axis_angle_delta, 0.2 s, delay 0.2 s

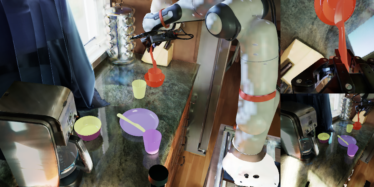R 558 -414 196, 24 -23 -94, 72 70 1, 20. Camera 125 811 835, 30 -75 -59, -93 -37 0

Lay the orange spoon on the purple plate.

position: -1.3 10.1 8.8; rotation: 0.42 0.56 0.72 13.5; gripper: 0.0
